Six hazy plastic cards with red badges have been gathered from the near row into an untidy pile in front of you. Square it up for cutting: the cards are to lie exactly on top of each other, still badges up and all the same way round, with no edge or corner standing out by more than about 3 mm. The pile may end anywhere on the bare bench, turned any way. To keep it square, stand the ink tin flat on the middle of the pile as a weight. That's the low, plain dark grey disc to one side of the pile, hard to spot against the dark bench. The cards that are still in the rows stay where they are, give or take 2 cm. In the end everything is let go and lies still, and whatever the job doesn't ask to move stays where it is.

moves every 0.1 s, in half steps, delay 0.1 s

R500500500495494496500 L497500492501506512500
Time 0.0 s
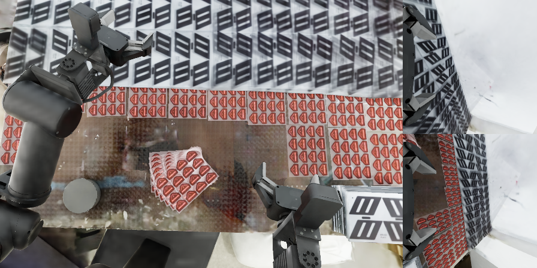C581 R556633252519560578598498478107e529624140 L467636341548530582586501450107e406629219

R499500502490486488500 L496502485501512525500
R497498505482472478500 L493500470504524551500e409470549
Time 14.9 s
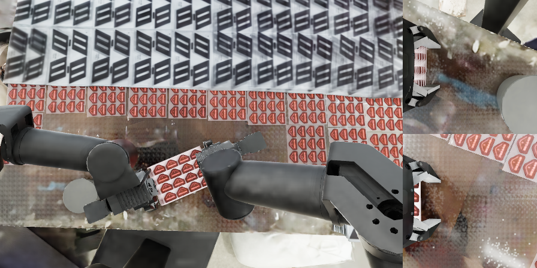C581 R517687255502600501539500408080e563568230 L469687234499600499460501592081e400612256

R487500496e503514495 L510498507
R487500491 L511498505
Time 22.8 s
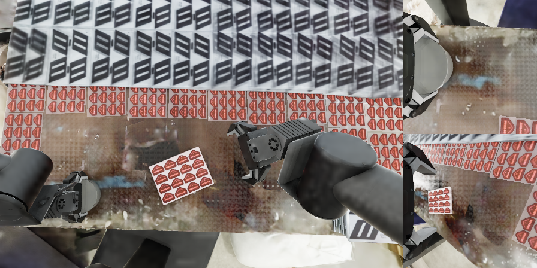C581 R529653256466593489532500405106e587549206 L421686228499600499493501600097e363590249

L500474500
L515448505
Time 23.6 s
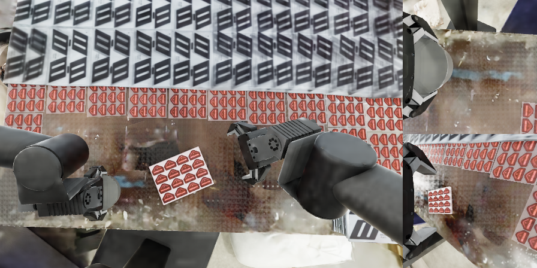C581 R529653256466593489532500405106e587549206 L445675233499600499492501600097e384599260

L629498532e628504552
L627496536
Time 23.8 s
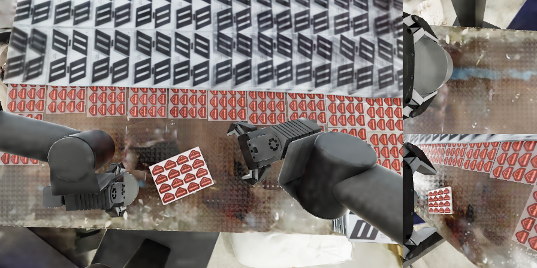C581 R529653256466593489532500405106e587549206 L458675236499600498492502600097e396601265

L630496535
L624500530
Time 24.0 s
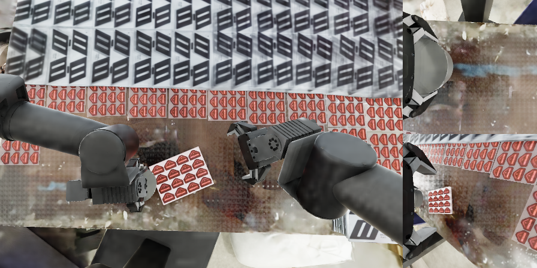C581 R529653256466593489532500405106e587549206 L471675239499600499492501600097e409601268

L618502527
L594510522e595482506
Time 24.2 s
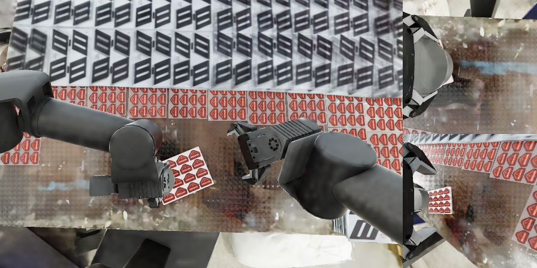C581 R529653256466593489532500405106e587549206 L482676242499600499493501600097e420601269

L573516516e574480503
L542516514
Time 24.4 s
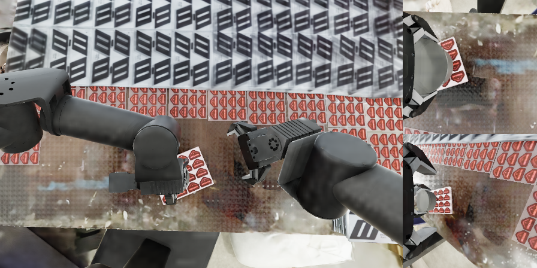C581 R529653256466593489532500405106e587549206 L490679243499600499493501600097e427599269

L527510509
L513502502
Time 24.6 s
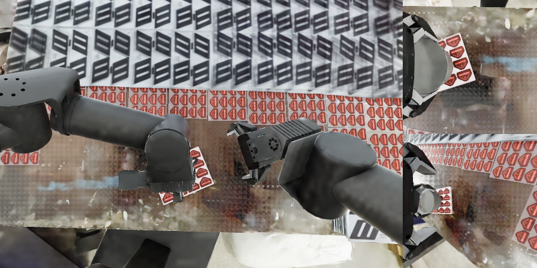C581 R529653256466593489532500405106e587549206 L492680244500600500493500600097e430599268

L505496498
L501496498
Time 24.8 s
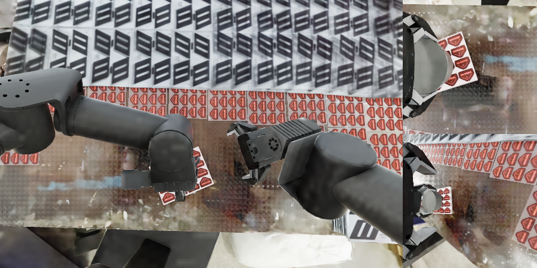C581 R529653256466593489532500405106e587549206 L493680244499600500493500600097e431599268

hold
hold
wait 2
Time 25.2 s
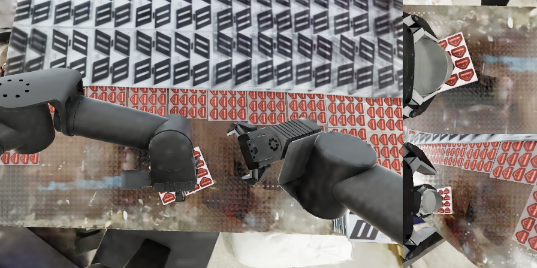C581 R529653256466593489532500405106e587549206 L493680244499600499493501600097e431599268

L502506501
L502516501
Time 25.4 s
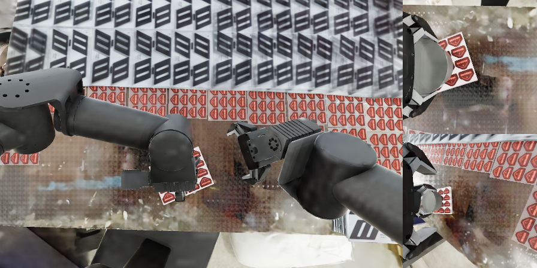C581 R529653256466593489532500405106e587549206 L493680244500600500493500600097e431599268

L500516500
L497512496
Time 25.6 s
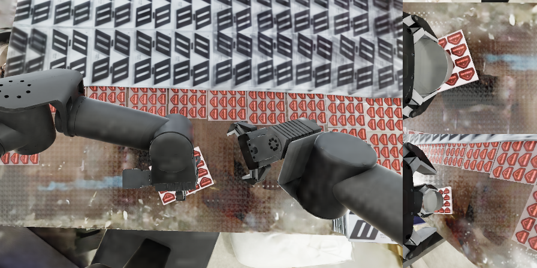C581 R529653256466593489532500405106e587549206 L493682245500600500493500600097e432599268

L499506497e504490506
L499504497e503488508
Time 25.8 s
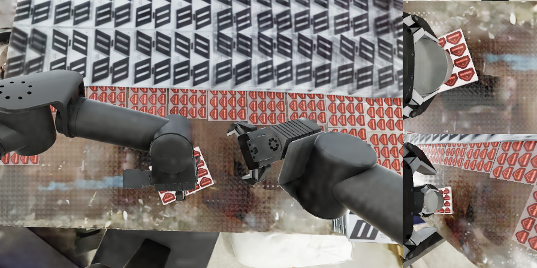C581 R529653256466593489532500405106e587549206 L493683244499600499493501600097e432599268

hold
hold
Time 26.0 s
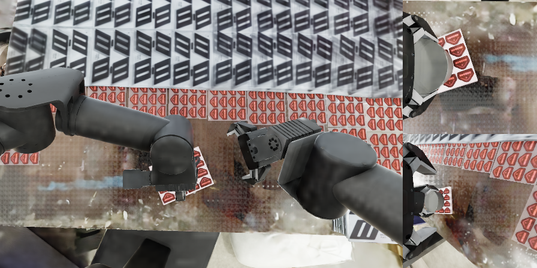C581 R529653256466593489532500405106e587549206 L493683244499600500493500600097e432598268

hold
L501498498500500500514
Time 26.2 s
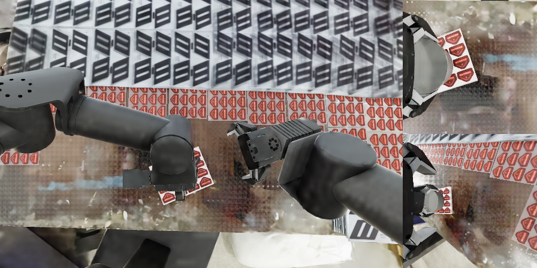C581 R529653256466593489532500405106e587549206 L493683244499600499493500600097e432598268

L501500498500500500510
L500500500500500500509
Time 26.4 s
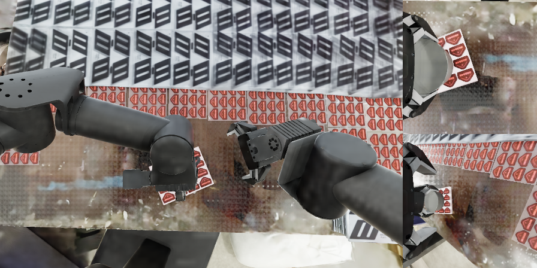C581 R529653256466593489532500405106e587549206 L493683244499600499493501600103e432598268

hold
hold
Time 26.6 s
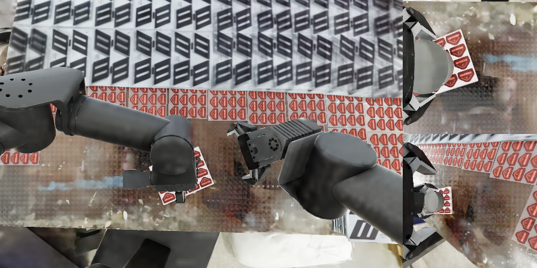C581 R529653256466593489532500405106e587549206 L493683244499600499493501600106e432598268

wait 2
L500488500
L500476500
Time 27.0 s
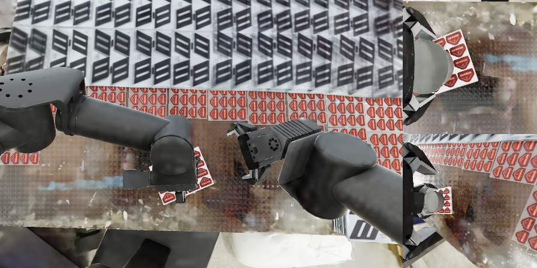C581 R529653256466593489532500405106e587549206 L493682244499600499493501600106e432598269

L501454503
L500438504
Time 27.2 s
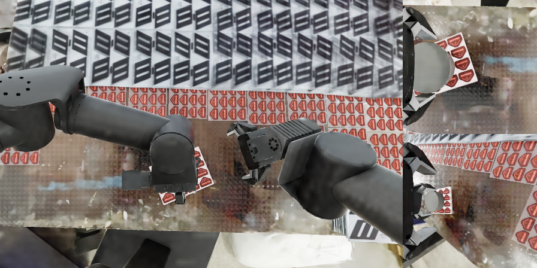C581 R529653256466593489532500405106e587549206 L493678243499600499493501600106e432596270

L488424507501500494500
L471418506500500491500
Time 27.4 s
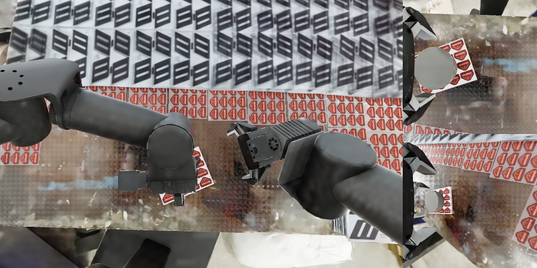C581 R529653256466593489532500405106e587549206 L492670243500600499493501600106e429593272

L441436502496500485500e402470528
L421454501494500477500e364484513
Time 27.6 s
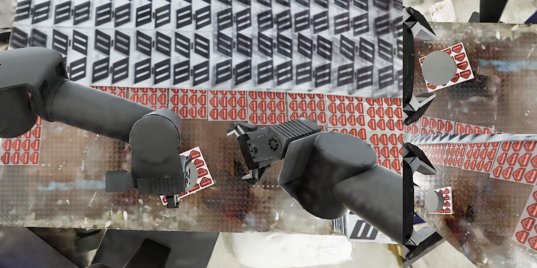C581 R529653256466593489532500405106e587549206 L487663243506600497494503600106e420591275

L405462498492498476500
L403464493489498477500
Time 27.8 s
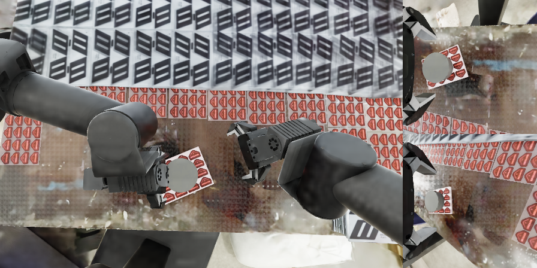C581 R529653256466593489532500405106e587549206 L478659243515599495494506600106e406589275

L412470493490498479500
L422472495493498483500
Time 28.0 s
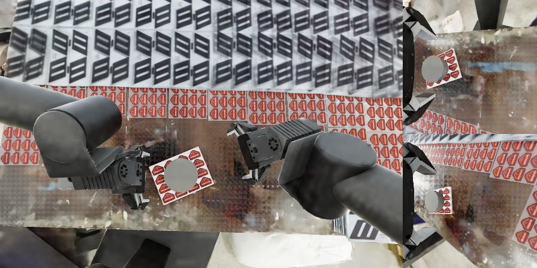C581 R529653256466593489532500405106e587549206 L470655243523597491495510599106e391588272

L446482496495500491500
L465490498498498495500
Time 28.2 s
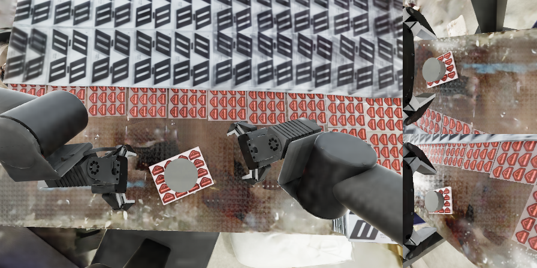C581 R529653256466593489532500405106e587549206 L464653242527596489495513599106e382586268

L485496499
L492500498e489488499
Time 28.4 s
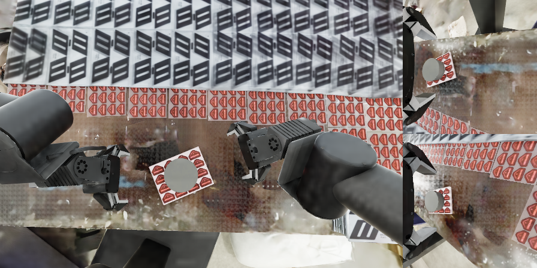C581 R529653256466593489532500405106e587549206 L462652242528595489495513599106e378585267

Le498492504
hold
